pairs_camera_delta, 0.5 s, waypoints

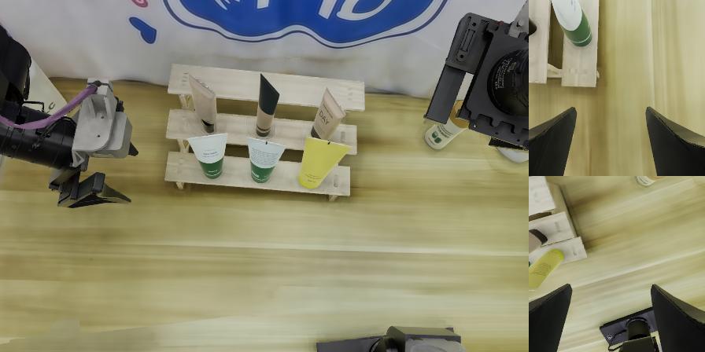R 223 -59 456, 9 -12 99, 94 33 -5, 74. L -182 -3 547, 75 26 61, -4 94 -35, 66. Camera 658, 7 -32 -95

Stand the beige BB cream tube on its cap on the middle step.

R: position x=+0 y=+0 z=+0 rotation rx=+0.0 ry=+0.1 rz=+0.0 grip=+1 | L: position x=+0 y=-3 z=-4 rotation rx=+0.8 ry=-0.1 rz=+0.1 grip=+1
